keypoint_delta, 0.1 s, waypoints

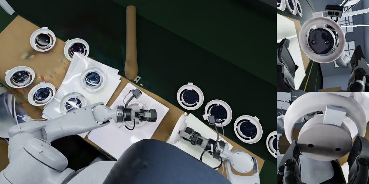R 190 872 96, -84 26 48, 37 92 14, 89. L 82 867 169, 99 -9 -4, -10 -98 -14, 96. Camera 1064, 0 95 31, 100 0 0

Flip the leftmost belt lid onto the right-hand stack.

R510493496513552502492478489 L487500509500498499499507503
